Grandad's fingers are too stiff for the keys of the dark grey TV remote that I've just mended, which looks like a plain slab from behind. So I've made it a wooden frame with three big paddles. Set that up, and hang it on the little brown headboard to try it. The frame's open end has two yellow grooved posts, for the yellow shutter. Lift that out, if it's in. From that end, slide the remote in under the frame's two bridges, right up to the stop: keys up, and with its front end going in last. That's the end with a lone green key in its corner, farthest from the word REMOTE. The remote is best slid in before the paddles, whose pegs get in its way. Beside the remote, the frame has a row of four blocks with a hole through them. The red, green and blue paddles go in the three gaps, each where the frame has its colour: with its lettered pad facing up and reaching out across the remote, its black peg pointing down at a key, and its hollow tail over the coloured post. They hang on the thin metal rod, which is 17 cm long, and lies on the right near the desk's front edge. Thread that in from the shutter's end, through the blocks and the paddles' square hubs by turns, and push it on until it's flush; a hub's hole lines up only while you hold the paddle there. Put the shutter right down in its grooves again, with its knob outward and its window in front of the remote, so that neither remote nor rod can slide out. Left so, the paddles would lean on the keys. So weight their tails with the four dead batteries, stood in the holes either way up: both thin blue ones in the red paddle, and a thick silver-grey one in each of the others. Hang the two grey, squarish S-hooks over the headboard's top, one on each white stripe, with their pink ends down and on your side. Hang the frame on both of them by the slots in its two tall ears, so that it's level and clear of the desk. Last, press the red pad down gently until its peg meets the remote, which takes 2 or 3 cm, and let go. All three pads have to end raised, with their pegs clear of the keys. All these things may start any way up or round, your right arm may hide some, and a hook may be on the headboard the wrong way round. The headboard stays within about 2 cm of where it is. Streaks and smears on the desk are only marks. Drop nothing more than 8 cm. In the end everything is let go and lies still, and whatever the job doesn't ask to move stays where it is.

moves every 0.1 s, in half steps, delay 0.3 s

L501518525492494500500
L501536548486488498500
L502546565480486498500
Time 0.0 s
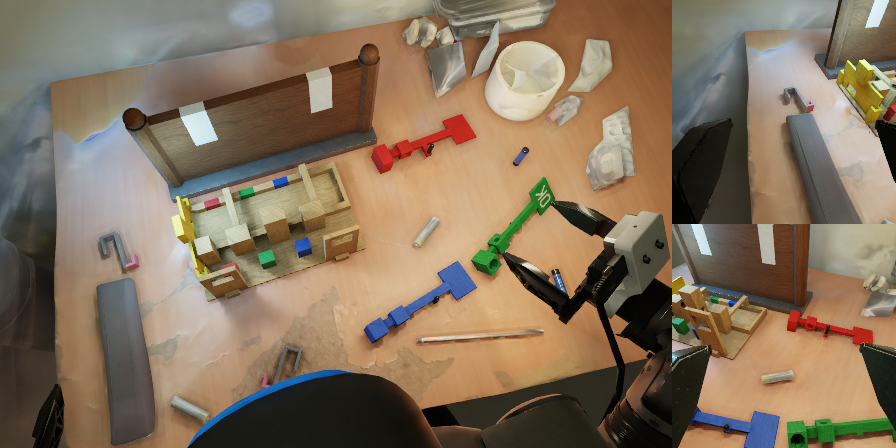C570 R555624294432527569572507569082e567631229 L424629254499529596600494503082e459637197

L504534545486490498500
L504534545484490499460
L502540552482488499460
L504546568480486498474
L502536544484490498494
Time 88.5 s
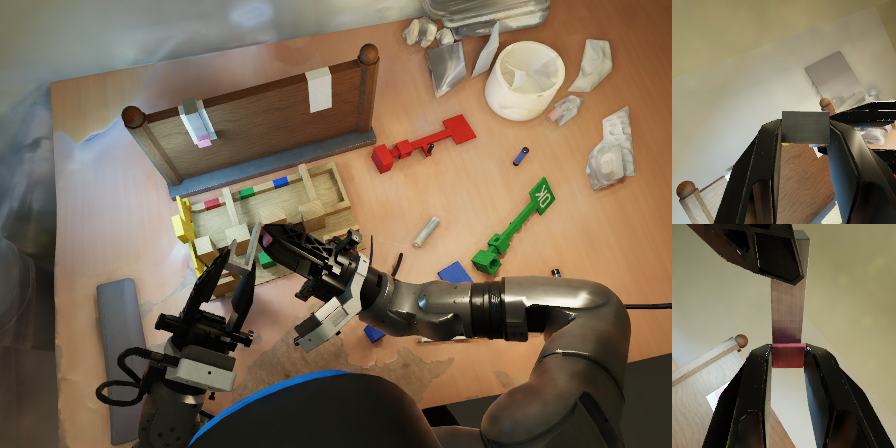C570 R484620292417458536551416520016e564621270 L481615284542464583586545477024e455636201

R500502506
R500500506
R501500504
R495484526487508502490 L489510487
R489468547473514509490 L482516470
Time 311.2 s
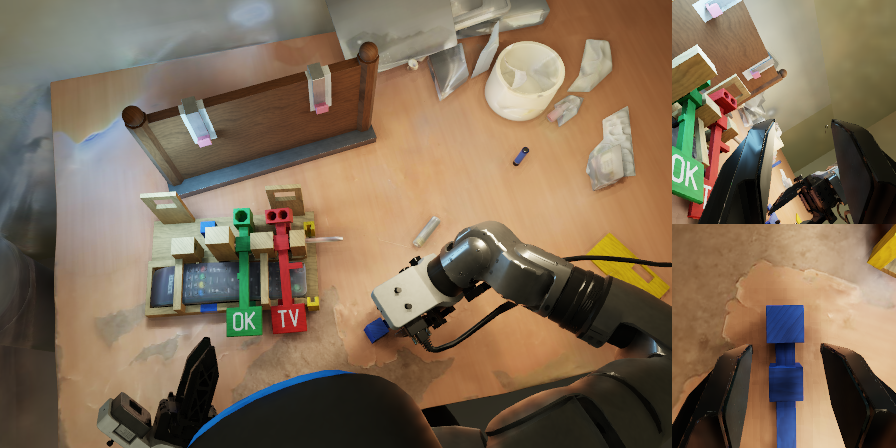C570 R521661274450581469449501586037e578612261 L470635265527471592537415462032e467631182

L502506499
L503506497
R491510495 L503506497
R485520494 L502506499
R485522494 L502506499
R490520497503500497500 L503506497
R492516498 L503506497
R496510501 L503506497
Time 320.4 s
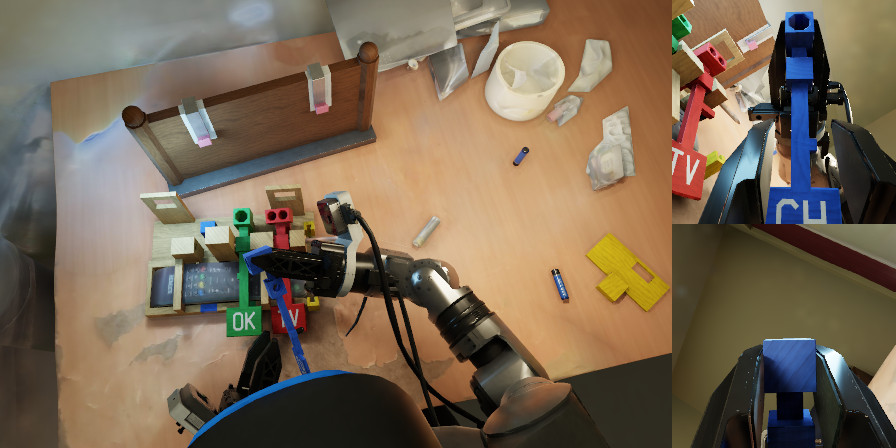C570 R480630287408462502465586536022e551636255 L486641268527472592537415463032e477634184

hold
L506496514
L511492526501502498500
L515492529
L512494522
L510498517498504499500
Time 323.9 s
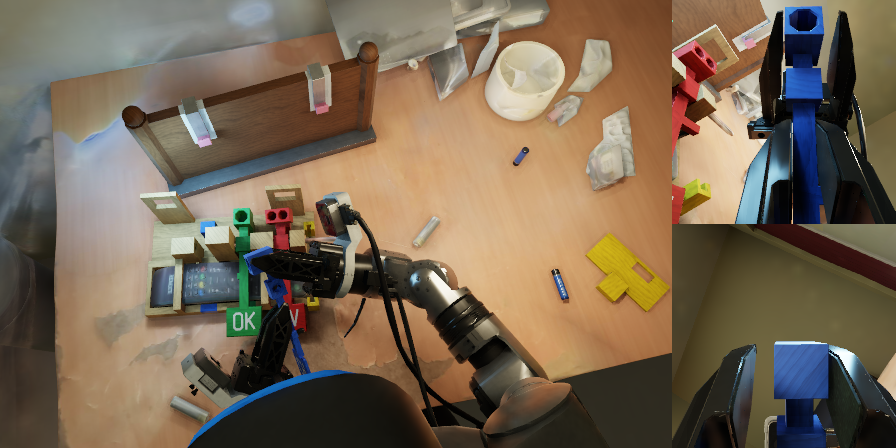C570 R480629287408461502464586536033e553635255 L490639277528473592535414464012e477638191

R563514499513494485500 L498496499
R557500496522490475500 L498496499
R546482490527488470500 L498496499
R536478491527488470500 L498496499
R533474493527488470500 L495492519494500515490
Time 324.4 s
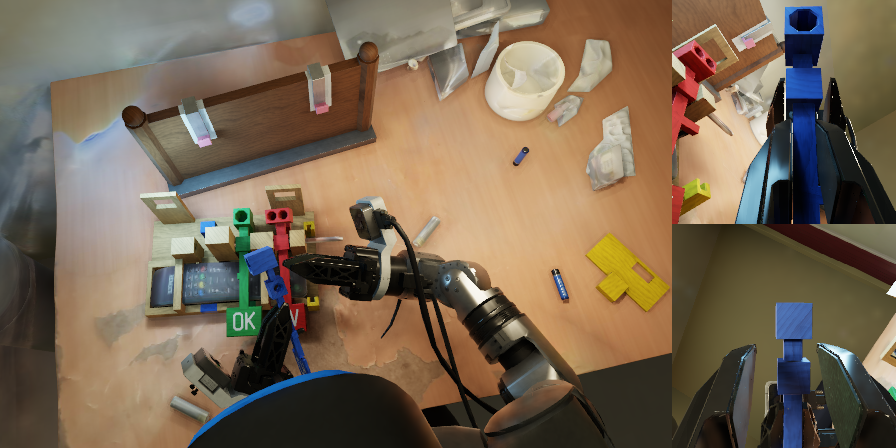C570 R491633286406466498468586539033e559633254 L490639277528473592535414464012e477638191

R535474493527490470500 L489486540485498529490
R535476495527490470500 L487482552480498540490
R534476497529490471500 L485484554477496543490
R531480501529490471500 L483488551475496543490
R530482502529488471500 L481490551475494543490
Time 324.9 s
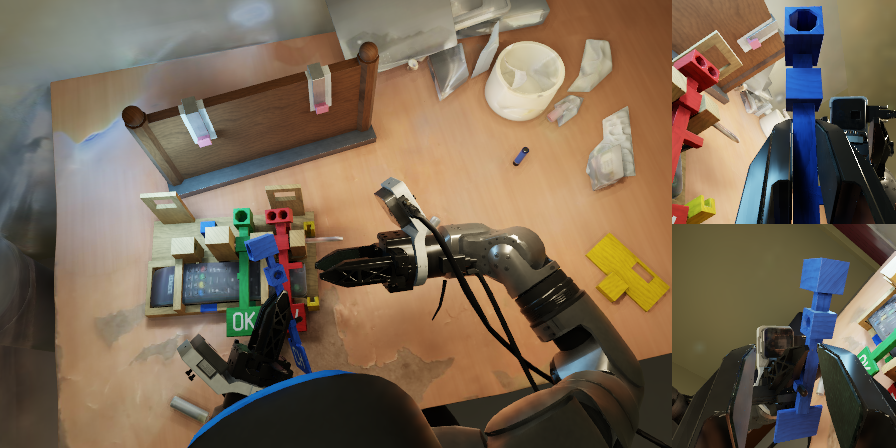C570 R500629283402494481484582556033e571623258 L489637283531483594546417470012e473640195

R529488506529490471500 L477492545476494541490
R528494510530490469500 L474492540474494538490
R525502515532490469500 L468498531474494538490
R524508519532490469500 L464500525474496538490
R521518523530490469500 L458504517476496539490
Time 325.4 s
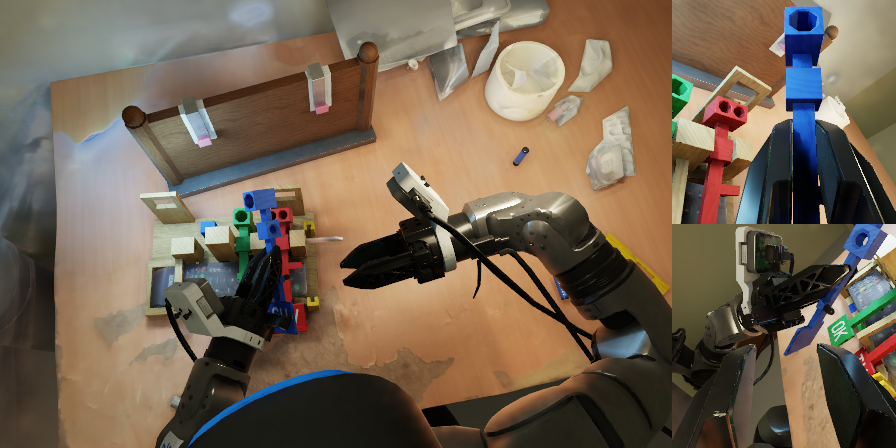C570 R506627282407522472495570571033e576614263 L485634294530511595572433485012e464641208

R521524523530490467500 L454504514476496539490
R517532528530490467466 L448510506476494539490
R516540532530492467466 L443510503476492539490
R512548537531492465481 L439512495476492539490
R514552539531492465500 L436512492476494539490
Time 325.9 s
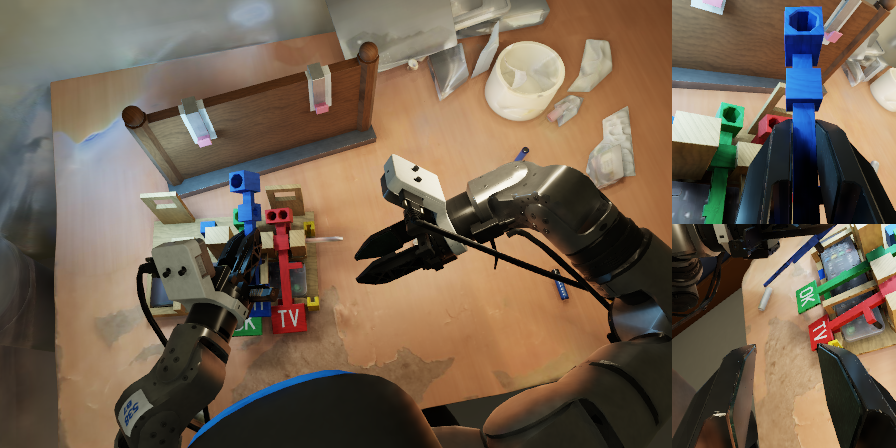C570 R510630284418549470500553585019e576607268 L478635298521536591590457496012e455636219

R513558543531492465500 L434512490476494539490
R512562545531492465500 L432510489478494540490
R509564548533492466500 L440518493482494534490
R509564550533492466500 L447526497483494531490
R509562550532494469500 L462514504491494518490
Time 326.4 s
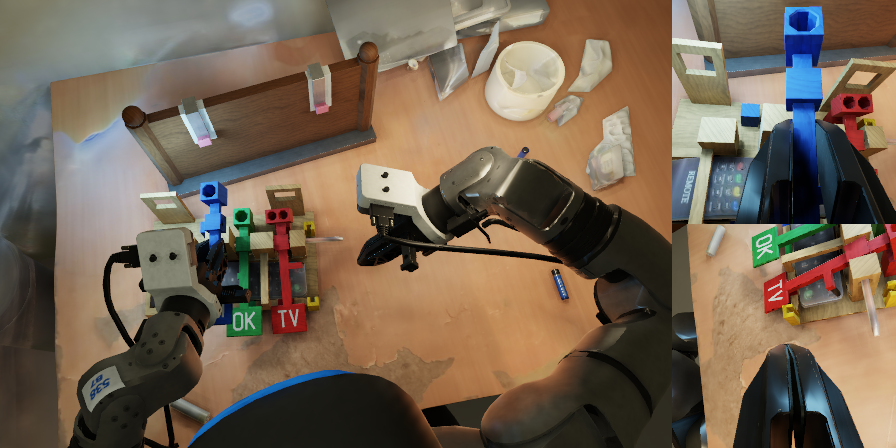C570 R510640289434570474501536593000e572605273 L467639295506555583599484504012e448631224

R510552546529494473500 L471498506499494512490
R510542544525496478500 L479490507503494505490
R509522536518500487500 L481486509505494504490
R507516533516502488500 L483486510505494504490
R505512533515502490500 L483486508503494503490
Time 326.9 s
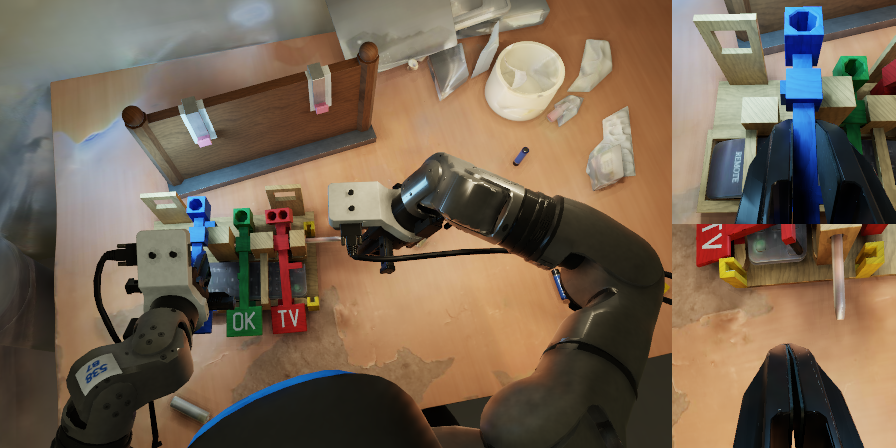C570 R511654295454587483497518598000e566606278 L462645293497564577600499504012e445628225

R505514533515500490500 L483486508504496501490
R506512531515502492500 L485484508504496501490
R504506530514502494500 L485484508504496501490
R503502528512502495500 L485484508506494502490
R504502528512502495500 L487484509504496499490
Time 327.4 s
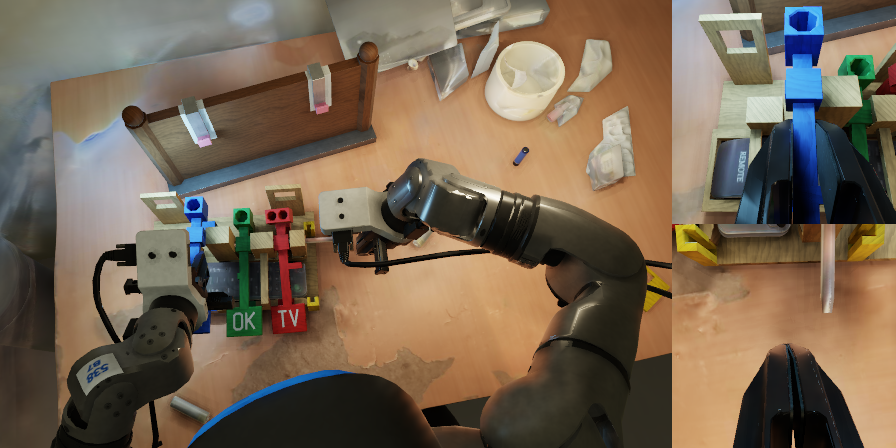C570 R511659297462592488494511599000e563607280 L461645293496564577600501505012e445628225

R503504528512502495500 L487484509506496500490
R503502528512502495500 L487484509506496500490
R501498527511504497500 L485484510506494502490
R503494526509504498500 L483484510506494502490
R502494523508506500500 L485484510506494502490
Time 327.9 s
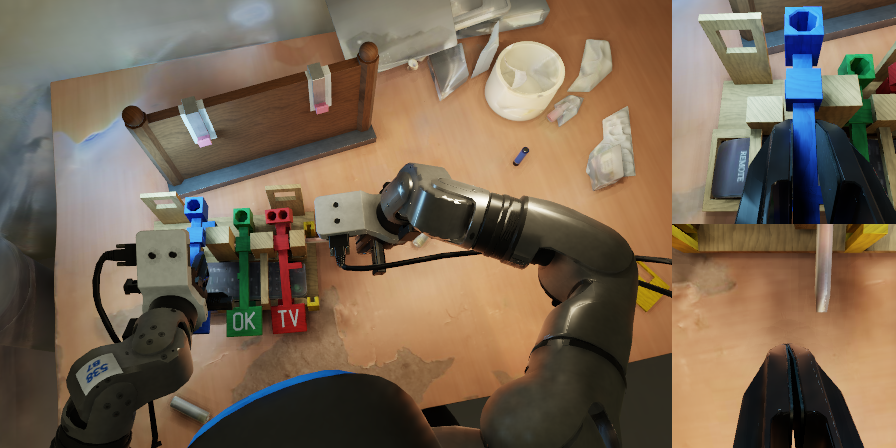C570 R511662299467594491492507599000e561608280 L461645293496564576600500504012e445628225

R504492522506506500500 L485484510506494502490
R502492521506504502500 L485484510506494502490
R502492521506504502500 L485484510506494502490
R502490521506504502500 L485484510504494501490
R502492521506504500500 L485484510504496501490
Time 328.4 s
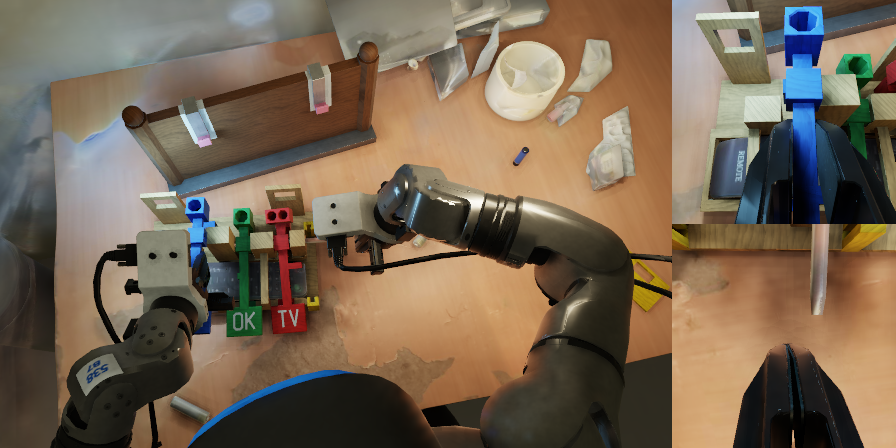C570 R511662299468594492492506600000e560608281 L461645293496564576600500505012e445628225

R502492521506504500500 L487484509504496499490
R504492522508506500500 L488486507504496499490
R503490520506506502500 L487484509506496500490
R503490520506504502500 L487484509506496500490
R502490521506504502500 L485484508506496502490
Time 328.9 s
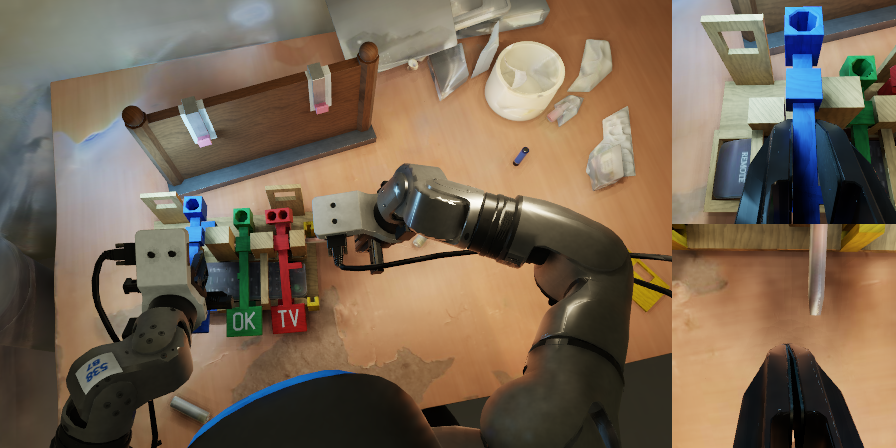C570 R511662299468594492492506600000e560608281 L461645293495564576600501505012e445628225

R502490521506506502500 L483484508506494502490
R502490521506506502500 L483484508506494502490
R502490521506506502500 L483484508506494502490
R502490521506506502500 L483484510504494501490
R502490521506506502500 L483484510504494501490
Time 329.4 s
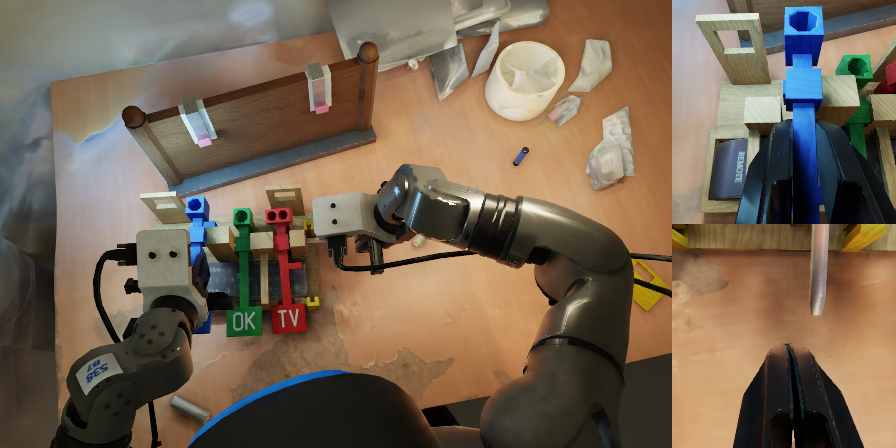C570 R511662299468594492492506600000e560608281 L461645293497564577600500504012e445628225

R502490521506506502500 L485486508504494501490
R502490521506506502500 L490490506
R503492518506504500500 L490490506
R502494513 L492488506
R502496507 L492490506
R500498506 L492490506
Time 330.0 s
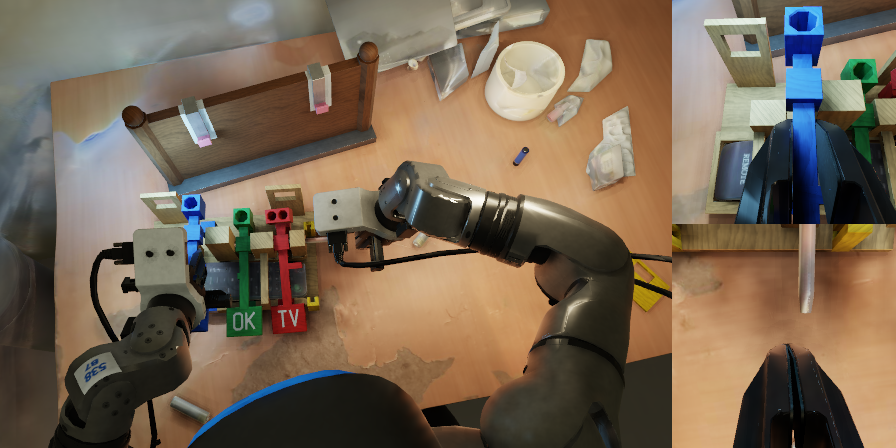C570 R511662301467594494494505600000e561608281 L460644294495564577600501506012e445628225

R501498504 L492488506
R499498504 L492490506
R499498504 L492490506
R499498504 L492488506
R499498504 L492488506
R499498504 L492490506
R499498504 L492490506
R499498504 L492490506
R499498504 L492488506
L492488506
L495490505
L495492505
L495492505
L495492505
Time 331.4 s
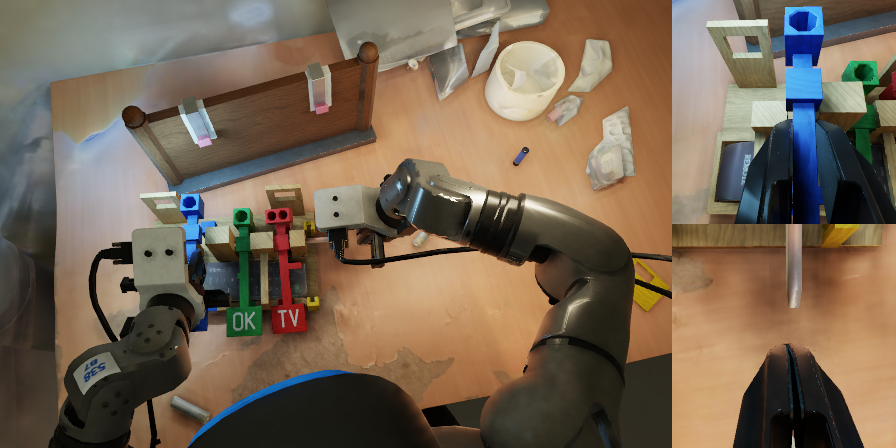C570 R512661302467594495494503600000e561608281 L460644294494563577600501507012e445628225

L495492505
L495492505
L495492503
L495494503
L497494503
L497494503
L497494503
L497494503
L497494503
L497494503
L497494503
L497494503
L497496503
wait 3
L498506499498500499490
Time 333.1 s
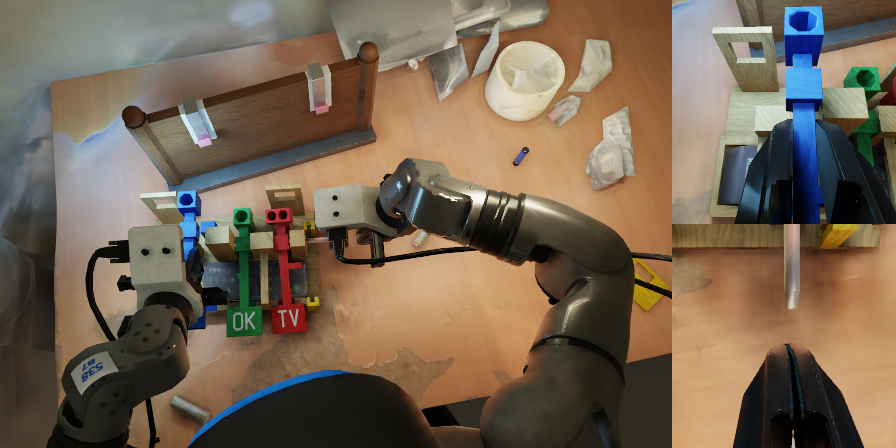C570 R512661302467594495494503600000e561608281 L459643294494563578600501507012e445628225

L498512499497500497490
L500520500
L500524500
L504528499
L511528499
L509526498
L506522500
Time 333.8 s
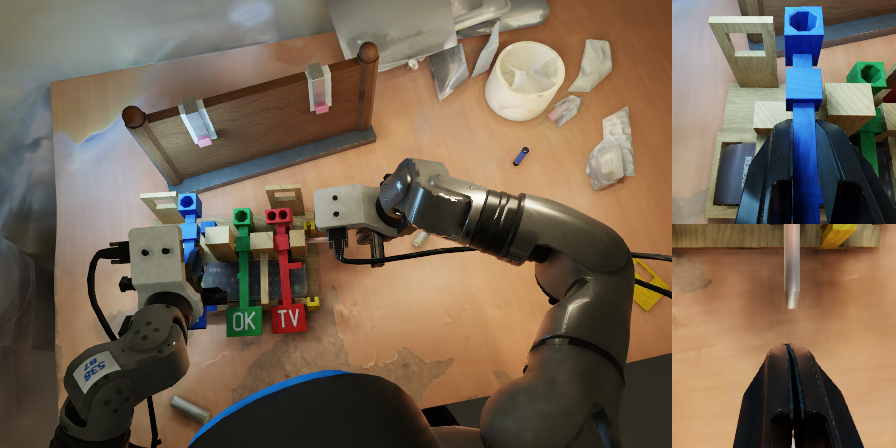C570 R512661302467594495494503600000e561608281 L459646294495564577600499508012e445628224

L502520499
L502518499
L502516499
L502514499
L503514497
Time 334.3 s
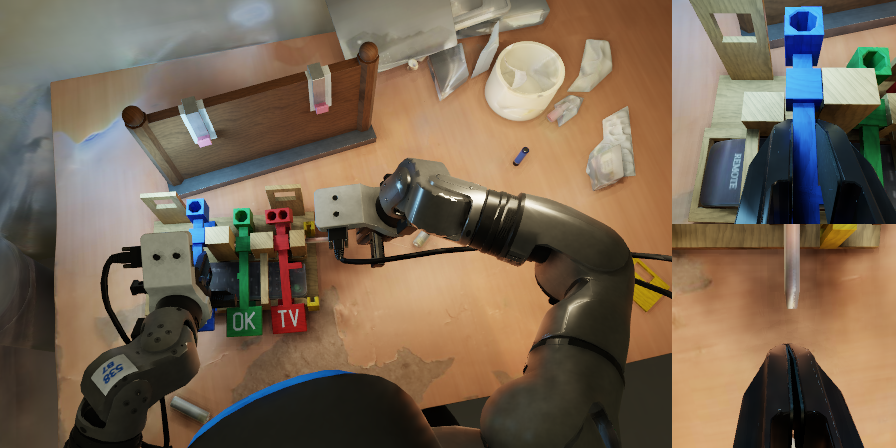C570 R512661302467594495494503600000e561608281 L460650295495564577600499508012e447630223

L501516496
L501518498
L501518498
L499520498
L499522496
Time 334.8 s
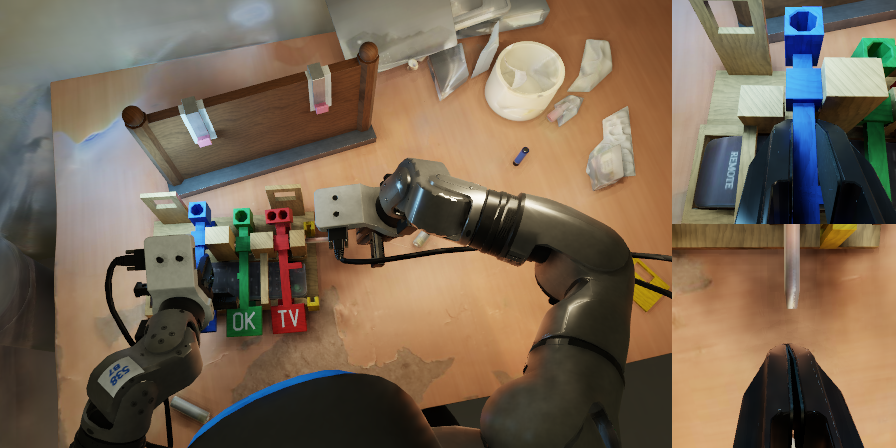C570 R512661302467594495494503600000e561608281 L461652295495564577600499508012e447631222

L499516496
L499516498
L499516498
L499516498
L499514496
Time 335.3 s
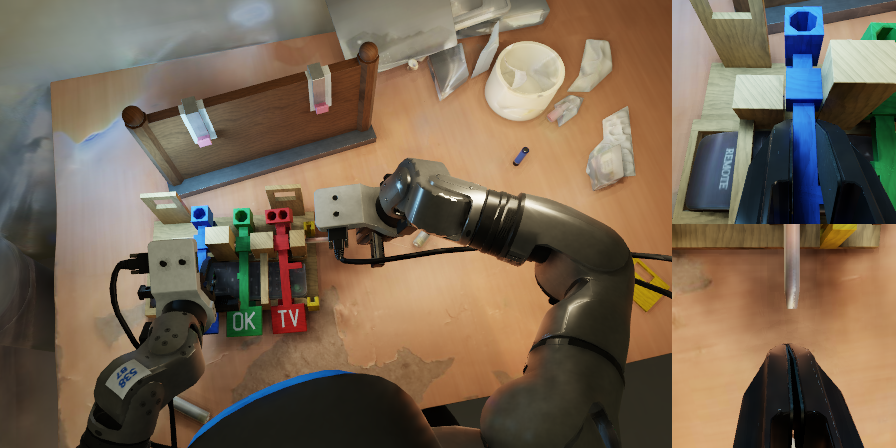C570 R512661302467594495494503600000e561608281 L460655295495563577600499508012e448631221

L499516496
L501512496
L499508498
L501506496
L501506496
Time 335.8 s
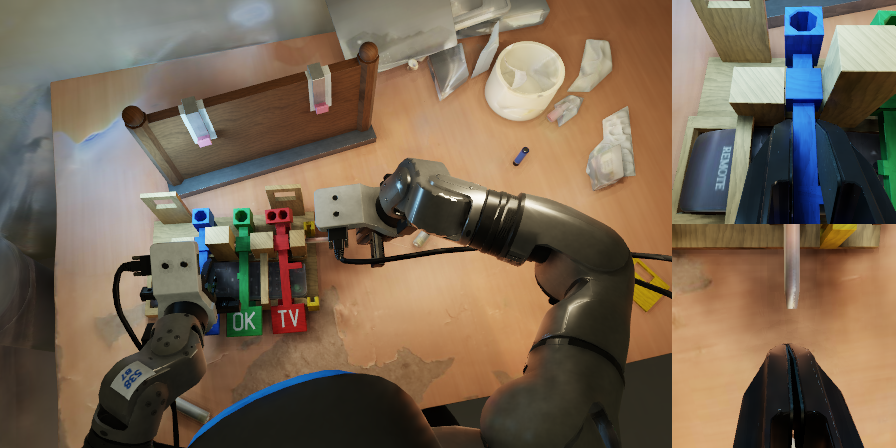C570 R512661302467594495494503600000e561608281 L460658294495564577600499508012e448632220

L501504496
L501504496
L501504496
L501504496
L501504496
L501504498
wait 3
R487500501
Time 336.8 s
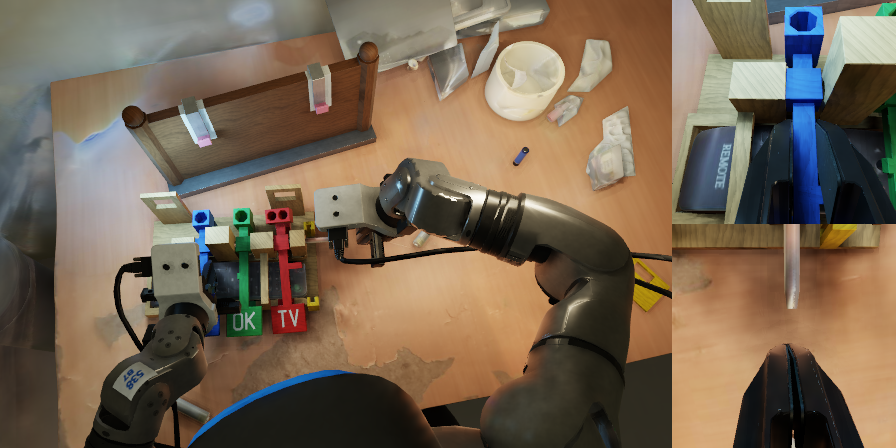C570 R512661302467594495494503600000e560608281 L460658294494564577600499508012e448632220

R475498501
R475500501
R482504499
R485506500
R484504499
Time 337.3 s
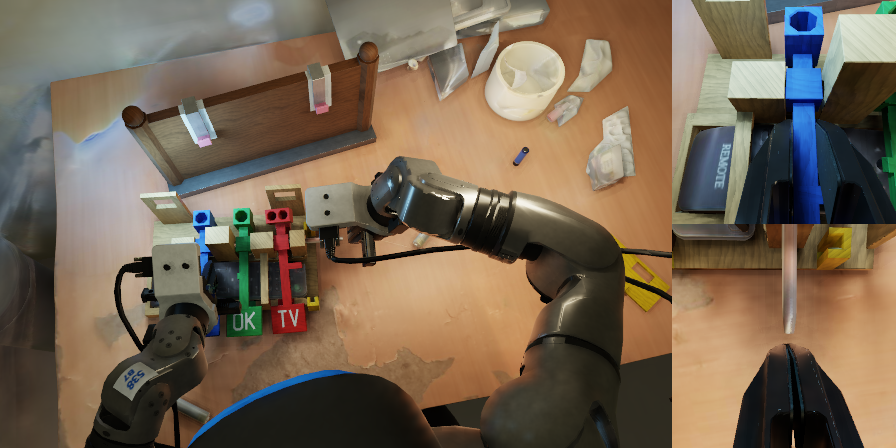C570 R507660302466594495494503600000e558608282 L460658294494564577600500507012e448632220

R484504499
R484504498
R484504498
R482502499
R490502499
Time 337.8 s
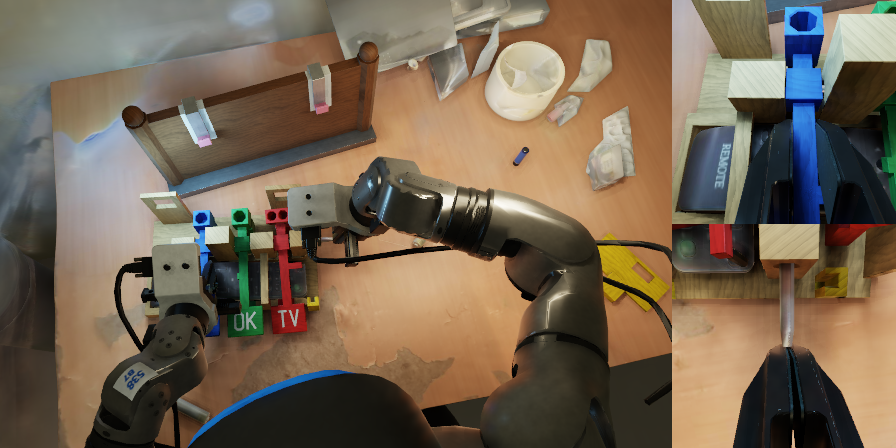C570 R503661302467594495494503600000e553609283 L460658294494564577600500507012e448632220

R492504500
R490502499
R490502499
R496502499
R496504499
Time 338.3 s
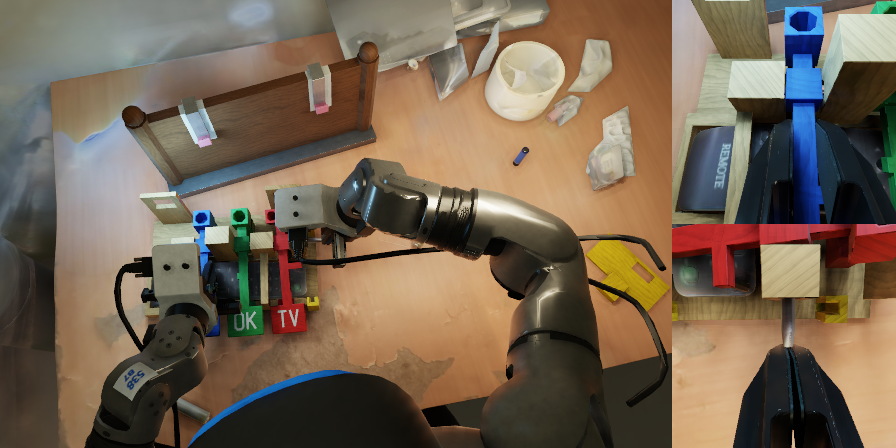C570 R500661301467594495494503600000e551610284 L460658294494564577600500508012e448632220

R492502500
R490502499
R492502500
R496502499
hold
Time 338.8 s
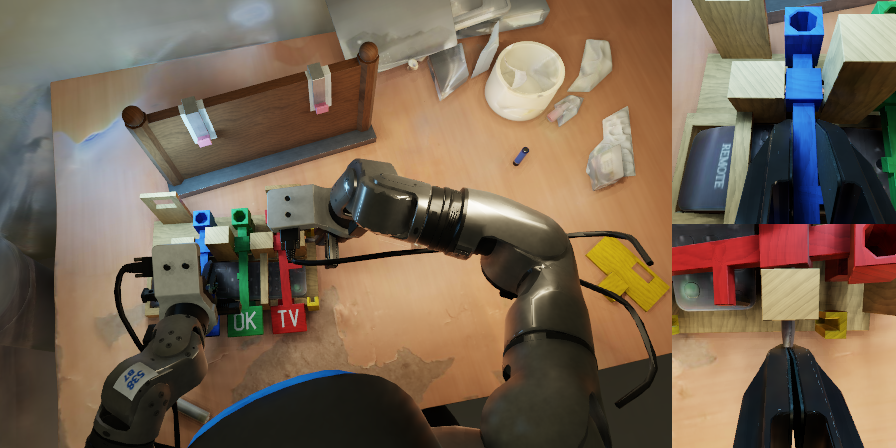C570 R497661301467594495494503600000e548610284 L460658294494564577600500508012e448632220

hold
hold
R494502498
R492502500
R490502499
R491502502
